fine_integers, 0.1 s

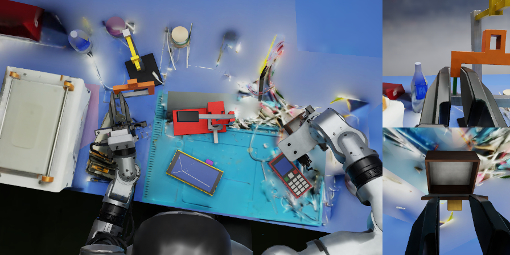R 273 -270 99, 10 -13 -99, 79 61 0, 27. L 322 173 161, 94 14 33, 18 -98 -11, 10. Camera 159 8 873, 14 0 -99, 4 -100 1
27323,-26973,9892,13138,26878,-1071,2715,32173,17304,16143,-17100,-283,-23777,965

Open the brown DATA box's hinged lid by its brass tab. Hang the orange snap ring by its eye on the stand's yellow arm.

27157,-26322,9726,12622,25930,-1650,2775,31956,15412,16734,-16080,-1171,-24171,0
